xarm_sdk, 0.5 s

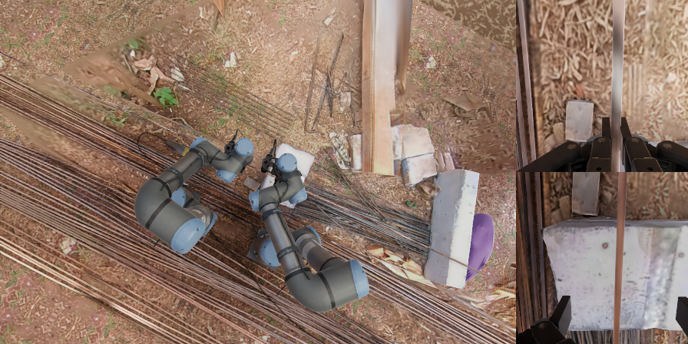R 327 -130 224, 1 -8 -100, 100 6 0, 88. L 318 49 164, 1 -7 -100, 100 6 0, 9. Camera 0 1 1686, 20 -2 -98, 45 -89 11
right.set_servo_cartesian([327.0, -129.7, 224.3, 179.9, 4.6, 93.3])
right.set_gripper_position(850)
left.set_servo_cartesian([318.3, 49.5, 164.3, 179.8, 4.1, 93.4])
left.set_gripper_position(84)

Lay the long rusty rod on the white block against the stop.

right.set_servo_cartesian([392.4, -167.3, 244.7, 175.0, 3.1, 73.3])
left.set_servo_cartesian([318.3, 49.4, 164.3, 179.7, 4.1, 93.5])
left.set_gripper_position(0)
